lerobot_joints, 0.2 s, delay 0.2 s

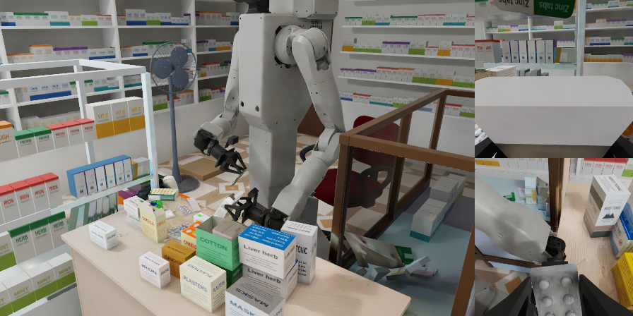R joints -9 -12 45 98 11 -14 75, 314 207 269, -40 80 -45, 90 44 0, 42. L joints -20 8 7 -74 25 -37 81, 337 166 111, 45 -88 18, -89 -45 0, 69. Torso joints -144. Base. Head 0 66. Camera 1054 1336 813, -51 -79 -34, -84 54 0
{"right_j1.pos": -9.2, "right_j2.pos": -11.6, "right_j3.pos": 45.1, "right_j4.pos": 97.7, "right_j5.pos": 11.5, "right_j6.pos": -13.9, "right_j7.pos": 74.9, "right_grip.pos": 46, "left_j1.pos": -20.2, "left_j2.pos": 8.5, "left_j3.pos": 6.7, "left_j4.pos": -73.7, "left_j5.pos": 24.9, "left_j6.pos": -37.4, "left_j7.pos": 81.1, "left_grip.pos": 76, "t1.pos": -144.4, "forward.pos": 0.0, "left.pos": 0.0, "turn_left.pos": 0.0, "pan.pos": 0.0, "tilt.pos": 66.2}

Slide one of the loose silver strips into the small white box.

{"right_j1.pos": -8.5, "right_j2.pos": -11.0, "right_j3.pos": 45.1, "right_j4.pos": 96.0, "right_j5.pos": 10.9, "right_j6.pos": -11.6, "right_j7.pos": 74.3, "right_grip.pos": 41, "left_j1.pos": -20.4, "left_j2.pos": 9.5, "left_j3.pos": 5.3, "left_j4.pos": -74.0, "left_j5.pos": 25.3, "left_j6.pos": -37.5, "left_j7.pos": 80.0, "left_grip.pos": 73, "t1.pos": -144.4, "forward.pos": 0.0, "left.pos": 0.0, "turn_left.pos": 0.0, "pan.pos": 0.0, "tilt.pos": 66.2}
